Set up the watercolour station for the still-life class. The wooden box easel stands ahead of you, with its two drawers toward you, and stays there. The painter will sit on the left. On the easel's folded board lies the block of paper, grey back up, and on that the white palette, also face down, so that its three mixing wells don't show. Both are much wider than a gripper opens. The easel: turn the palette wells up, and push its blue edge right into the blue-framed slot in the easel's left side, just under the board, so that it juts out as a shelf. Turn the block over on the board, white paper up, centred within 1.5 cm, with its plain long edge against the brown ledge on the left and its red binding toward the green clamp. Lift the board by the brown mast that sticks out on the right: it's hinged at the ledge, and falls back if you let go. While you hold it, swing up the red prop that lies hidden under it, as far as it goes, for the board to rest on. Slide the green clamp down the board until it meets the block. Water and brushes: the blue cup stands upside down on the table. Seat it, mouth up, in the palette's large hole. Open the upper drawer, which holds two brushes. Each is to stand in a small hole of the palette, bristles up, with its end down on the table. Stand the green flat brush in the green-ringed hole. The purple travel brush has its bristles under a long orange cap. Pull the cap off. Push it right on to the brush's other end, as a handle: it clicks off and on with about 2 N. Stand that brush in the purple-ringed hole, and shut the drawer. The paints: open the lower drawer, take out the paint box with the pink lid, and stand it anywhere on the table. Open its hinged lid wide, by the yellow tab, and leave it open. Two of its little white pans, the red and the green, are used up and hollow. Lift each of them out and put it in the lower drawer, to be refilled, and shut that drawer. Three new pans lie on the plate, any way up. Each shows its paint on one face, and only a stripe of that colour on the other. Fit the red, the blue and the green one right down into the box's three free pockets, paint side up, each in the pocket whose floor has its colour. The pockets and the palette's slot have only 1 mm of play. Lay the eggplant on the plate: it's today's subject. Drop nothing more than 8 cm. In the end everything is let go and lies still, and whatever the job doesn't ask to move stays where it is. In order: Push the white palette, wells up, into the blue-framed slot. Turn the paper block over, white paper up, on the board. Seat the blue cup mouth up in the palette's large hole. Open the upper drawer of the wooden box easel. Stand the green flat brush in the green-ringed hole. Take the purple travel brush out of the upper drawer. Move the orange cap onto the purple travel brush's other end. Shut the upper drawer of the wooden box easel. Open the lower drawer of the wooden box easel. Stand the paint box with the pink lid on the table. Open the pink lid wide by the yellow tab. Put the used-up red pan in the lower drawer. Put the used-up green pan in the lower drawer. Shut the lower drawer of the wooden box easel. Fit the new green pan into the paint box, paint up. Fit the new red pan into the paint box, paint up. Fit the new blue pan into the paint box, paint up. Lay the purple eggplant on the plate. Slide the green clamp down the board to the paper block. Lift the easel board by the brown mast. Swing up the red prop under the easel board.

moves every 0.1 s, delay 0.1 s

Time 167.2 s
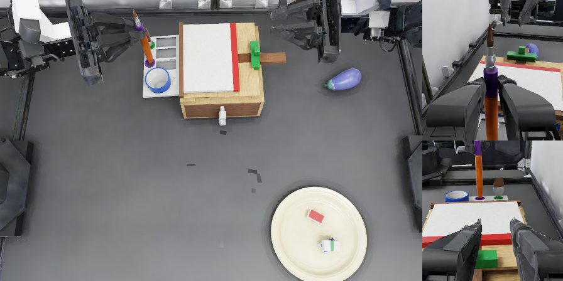C572 R520626341400500506506501600025 L465622336596506529529502404011

L500499497
L500499497
L500499498
L500499499
L500499498
hold
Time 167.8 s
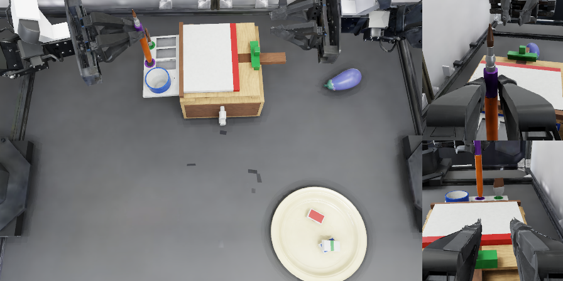C572 R520626341400500506506501600025 L465622336596505529529502404011

hold
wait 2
L501503500
L501507500499500501490
L501509500498500501490
L500509500
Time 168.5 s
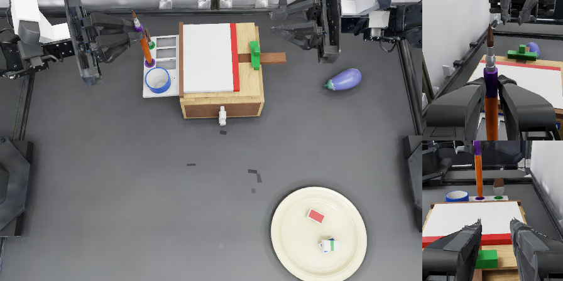C572 R520626341400500506506501600025 L465623335596506529529502404011

L501508501498500501490
L501507501
L501505501
L501503501
hold
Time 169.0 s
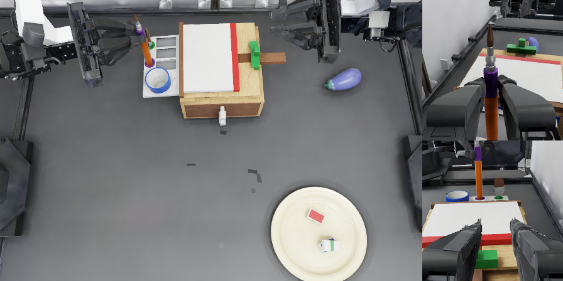C572 R520626341400500506506501600025 L465625335595507529529501404011

hold
hold
hold
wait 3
L499509499498500500490
L498520498
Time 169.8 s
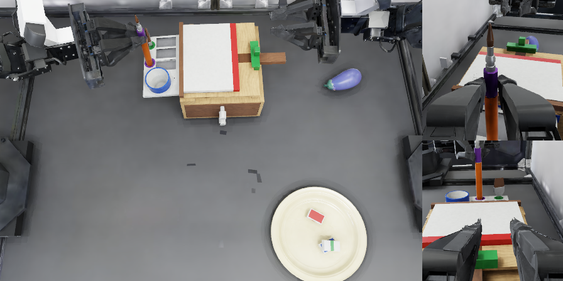C572 R520626341400500506506501600025 L465626335595508529529500404011

L498523498
L497522499
L499520501500500499490
L501518503
L500518502
